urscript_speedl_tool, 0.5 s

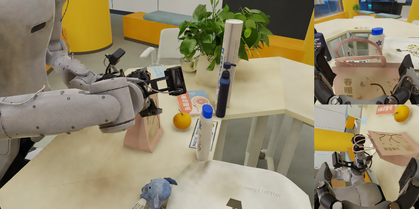R -20 361 680, 28 34 90, 23 89 -40, 121. L -40 422 839, 95 -13 -28, -28 2 -96, 115. Camera 656, 0 51 86, 100 0 0

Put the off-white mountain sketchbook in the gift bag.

speedl(in_tool([0.000, 0.000, 0.000, 0.00, 0.00, 0.00]), a=5) # right
rq_move(0) # right
speedl(in_tool([0.021, -0.041, -0.071, -0.08, -0.41, 0.06]), a=5) # left
rq_move(97) # left
